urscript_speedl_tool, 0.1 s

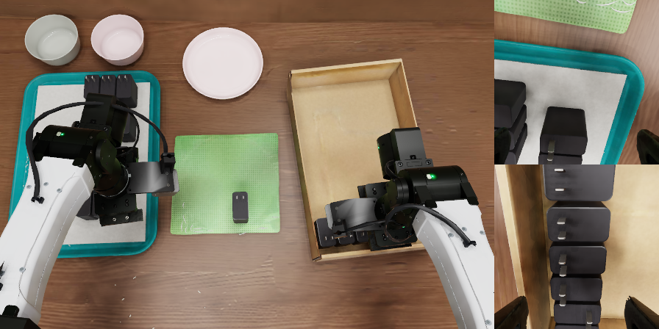R 234 746 113, 1 100 -1, -12 1 99, 63. L -211 743 163, -1 100 -1, 14 -1 -99, 82. Camera 877, 1 96 28, 100 -1 0

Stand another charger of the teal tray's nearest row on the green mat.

speedl(in_tool([0.000, 0.000, 0.000, 0.00, 0.00, 0.00]), a=5) # right
rq_move(82) # right
speedl(in_tool([-0.177, -0.020, 0.106, -0.10, 0.01, -0.03]), a=5) # left
rq_move(27) # left
